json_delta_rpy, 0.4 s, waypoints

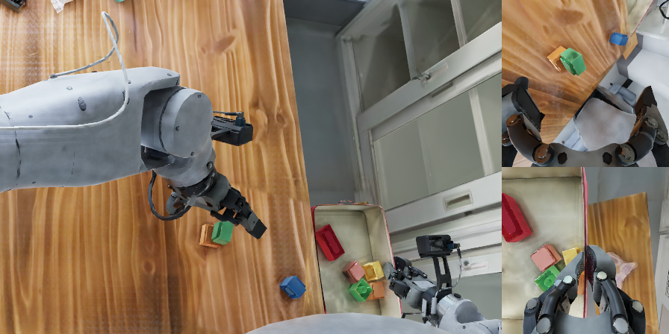R 192 -463 -59, 62 13 -78, 0 -99 -17, 3. L 275 -69 97, -37 -53 -76, -43 -62 65, 120. Camera 150 206 854, 24 -39 -89, -11 -92 37

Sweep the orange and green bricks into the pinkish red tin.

{"right": {"position": {"x": -7.0, "y": -0.4, "z": 0.4}, "rotation": {"roll": 0.0, "pitch": 0.0, "yaw": -0.1}, "grip": 0.00}, "left": {"position": {"x": -5.8, "y": -8.6, "z": -47.0}, "rotation": {"roll": 0.3, "pitch": -0.4, "yaw": -6.9}}}
